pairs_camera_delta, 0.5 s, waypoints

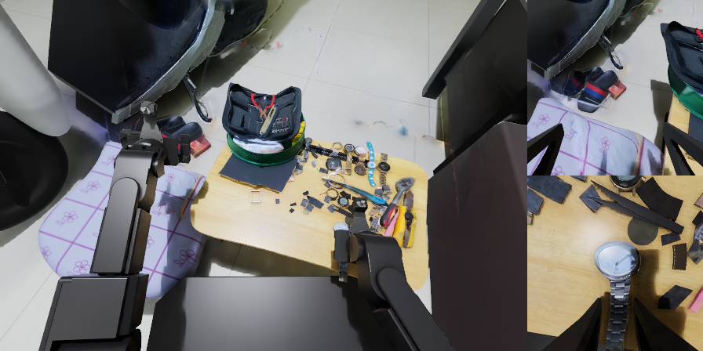R 207 173 589, 3 21 98, 99 9 -5, 30. L -251 -93 593, -10 -45 89, 99 6 14, 99. Base. Camera 626, 0 -51 -86

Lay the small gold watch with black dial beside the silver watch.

R: position x=+12 y=-72 z=+17 rotation rx=+1.3 ry=+0.7 rz=+1.1 | L: position x=+0 y=+0 z=+0 | base forward=+0 left=+0 turn_left=+0.0
